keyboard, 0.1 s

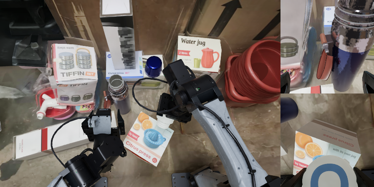R 93 645 168, -20 98 2, 95 20 -23, 53. L -119 654 169, -5 37 93, 100 2 5, 87. Camera 870, 0 94 35, 100 0 0

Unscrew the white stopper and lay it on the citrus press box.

R> a6 f4 s6 k2 e2 x14
